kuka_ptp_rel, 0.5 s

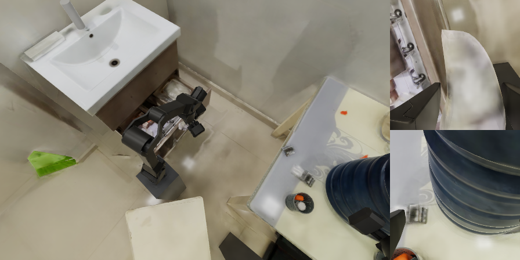R joints 0 71 74 -45 -1 0, 353 -306 645, 74 2 -67, 2 -100 0, 86. L joints 12 96 52 -40 -7 23, 282 387 389, 9 14 -99, -19 -97 -15, 40. Camera 36 108 1196, 27 26 -93, 69 -73 0

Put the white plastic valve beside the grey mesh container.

L: PTP_REL {A1 -25.39, A2 -0.20, A3 8.27, A4 -7.98, A5 -0.50, A6 -2.76}
L: GRIP(25.8)
